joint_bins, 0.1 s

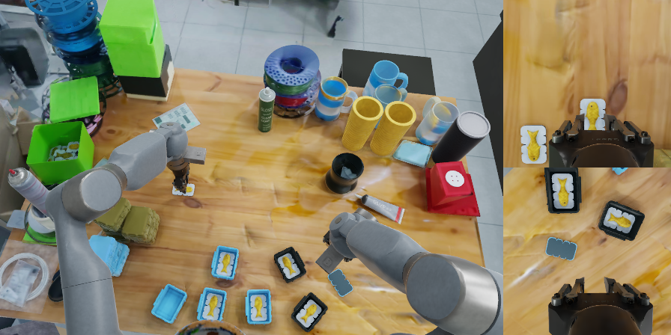R joints -87 -70 34 122 24 6 -25, 401 -267 139, 20 -7 -98, 61 79 7, 34. L joints 133 71 -61 -60 -58 17 55, 603 222 25, 0 0 -100, -100 -1 0, 34. Camera 42 -43 1233, 48 3 -88, 10 -99 2

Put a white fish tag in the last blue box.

128 128 128 128 128 128 128 85 129 128 128 129 128 128 127 85
